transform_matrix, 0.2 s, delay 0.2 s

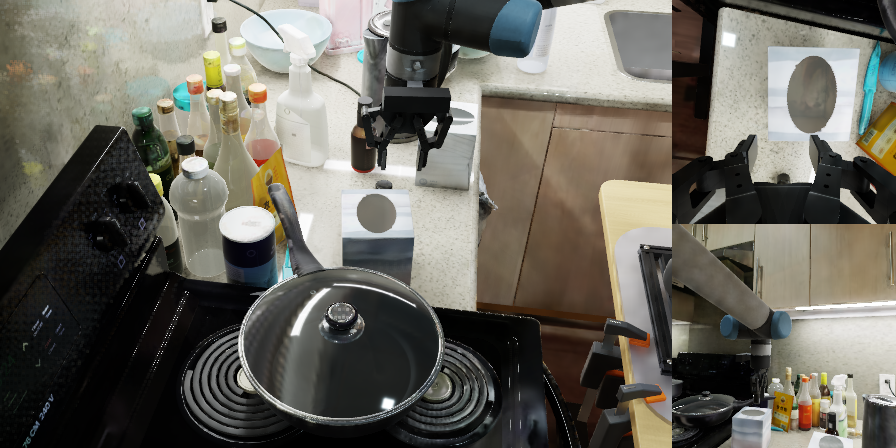R 523 14 205, 4 2 -100, 98 20 4, 48. Camera 456 949 860, 14 -75 -65, -98 -18 0
matrix: -0.200 0.979 0.036 0.523 0.980 0.199 0.015 0.014 0.007 0.039 -0.999 0.205; gripper: 0.048

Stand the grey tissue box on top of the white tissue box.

matrix: -0.197 0.980 0.039 0.518 0.980 0.196 0.014 0.028 0.006 0.041 -0.999 0.187
